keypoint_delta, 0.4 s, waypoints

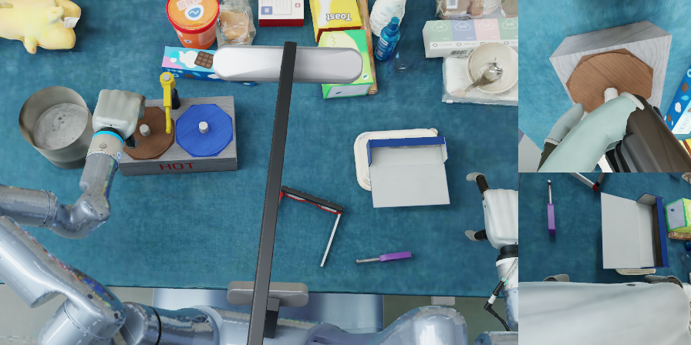R 412 1215 312, -44 84 34, -1 -38 93, 97, tips -21 77 139, -27 160 136, -31 81 85, -49 78 81, -63 79 64. L -247 1219 477, 35 94 -2, 13 -3 99, 47, tips 19 93 126, 36 133 136, 29 80 71, 47 78 67, 63 84 55. Camera 1356, 0 95 30, 100 0 0

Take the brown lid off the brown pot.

L511500510499502488501498498t500501499i500499500
